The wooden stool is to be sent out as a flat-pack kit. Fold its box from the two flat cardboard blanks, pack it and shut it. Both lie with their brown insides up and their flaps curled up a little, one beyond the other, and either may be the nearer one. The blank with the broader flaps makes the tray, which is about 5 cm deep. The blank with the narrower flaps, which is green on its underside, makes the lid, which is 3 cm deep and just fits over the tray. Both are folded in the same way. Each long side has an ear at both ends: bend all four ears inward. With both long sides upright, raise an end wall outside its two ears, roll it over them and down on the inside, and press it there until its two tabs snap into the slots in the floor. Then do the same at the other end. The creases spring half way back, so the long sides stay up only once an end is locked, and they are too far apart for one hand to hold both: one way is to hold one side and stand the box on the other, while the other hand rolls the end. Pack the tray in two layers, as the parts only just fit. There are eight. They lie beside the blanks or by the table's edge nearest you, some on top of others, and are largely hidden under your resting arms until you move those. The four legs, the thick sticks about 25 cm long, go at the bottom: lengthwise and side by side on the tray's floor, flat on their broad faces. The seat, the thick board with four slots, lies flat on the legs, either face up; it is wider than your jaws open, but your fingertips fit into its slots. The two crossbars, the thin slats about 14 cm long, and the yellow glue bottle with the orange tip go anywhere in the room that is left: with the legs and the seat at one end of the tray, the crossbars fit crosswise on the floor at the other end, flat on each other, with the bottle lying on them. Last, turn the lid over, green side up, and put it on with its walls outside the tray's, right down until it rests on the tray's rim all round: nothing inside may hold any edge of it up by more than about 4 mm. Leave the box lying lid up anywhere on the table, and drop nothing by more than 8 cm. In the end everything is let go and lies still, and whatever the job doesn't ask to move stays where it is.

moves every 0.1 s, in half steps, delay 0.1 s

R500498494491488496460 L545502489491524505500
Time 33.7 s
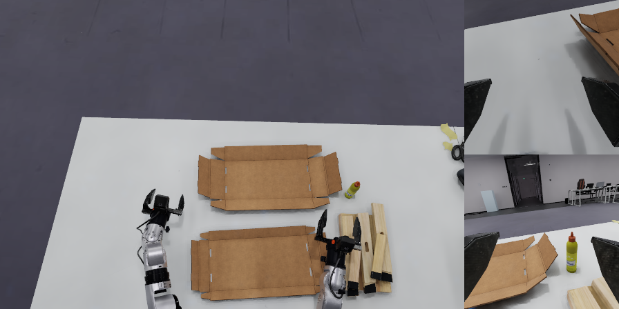C563 R571740322525489596596515477085e549756233 L442765349513540591597512481085e447745262

R501496489481478493460 L589506477484550509500
R501492483477470492460 L620506468479566514460
R501492483476468495460 L627508464477570515460
R501494481476468495461 L630506461477570515469
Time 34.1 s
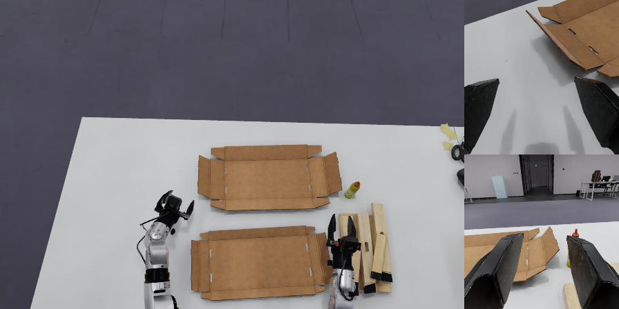C563 R570740320508501600599506492023e557754232 L459765345539550577584514448052e446743264

R503494480476470495477 L627508456477568515488
R504494478476470495500 L624510448478568517500
R506492477476470495500 L621510443478568517500
R509494479474472495500 L618512433478568519500
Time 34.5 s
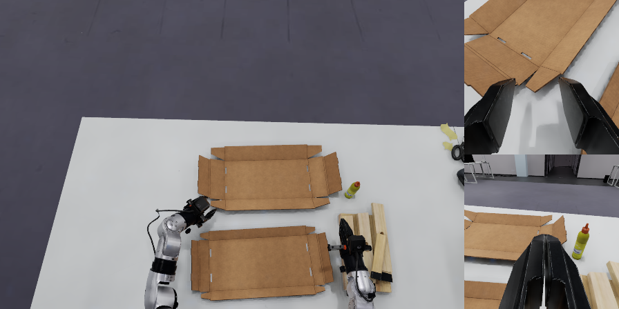C563 R570739317488516598599501512000e568748231 L482765337562563548553512416040e447739270

R510496478474472495500 L616514425476568519500
R513496480474472495500 L615520413477568521500
R513490480476472495500 L611522408477566521500
R515492479476474495500 L565518438485542515500
